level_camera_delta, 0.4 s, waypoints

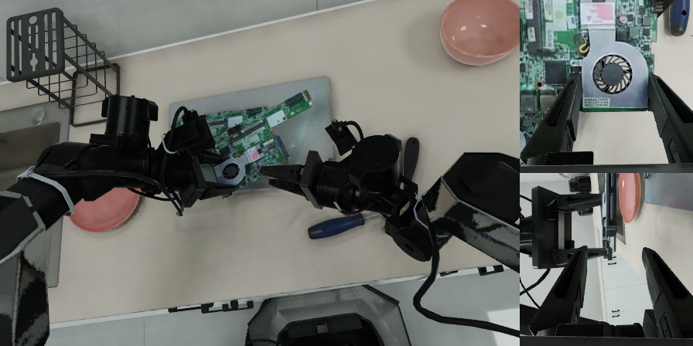R -87 586 203, -95 18 27, 16 98 -8, 40. L -168 581 213, 64 75 17, 38 -13 -91, 50. Camera 720, -17 93 34, 98 18 0

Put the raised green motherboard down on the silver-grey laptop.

R561477481500500494501 L524513511502488505459
